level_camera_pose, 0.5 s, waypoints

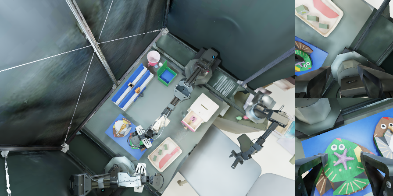R -85 1384 15, -56 75 -34, -49 2 87, 60. L -55 1277 -173, 0 100 -1, -14 -1 -99, 52. Camera 1511, -1 97 22, 100 1 0
R479846254444575466451502587060 L486819207500600499486499401052

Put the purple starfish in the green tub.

R480851253444576466450502587061
